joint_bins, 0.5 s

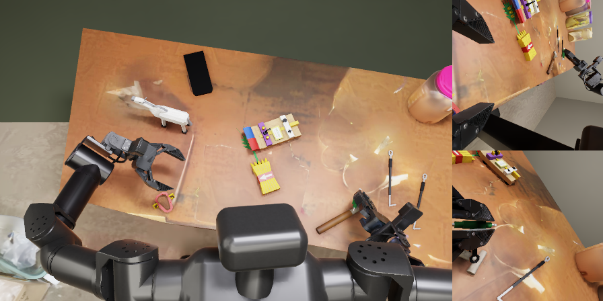R joints -51 -99 131 -130 -101 -51 -7, 269 -405 96, 78 5 -63, -34 -81 -48, 14. L joints -30 58 -49 -80 30 -22 -82, 331 192 129, -30 -81 -50, -94 35 0, 99. Camera 13 58 1315, 32 -1 -95, -1 -100 1

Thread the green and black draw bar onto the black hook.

123 131 122 131 113 139 149 0 128 128 128 128 128 128 128 247
